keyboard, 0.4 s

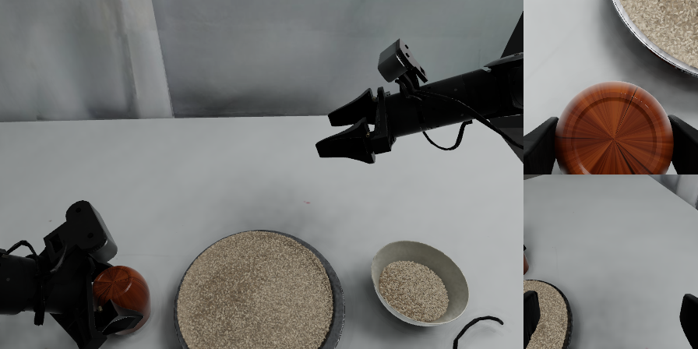R 95 305 412, -88 43 20, 31 19 93, 100. L -205 441 235, 43 85 31, 59 -1 -80, 75. Camera 494, -2 69 73, 100 2 0

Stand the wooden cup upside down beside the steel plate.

L> d1 r3 w1 l1 x34
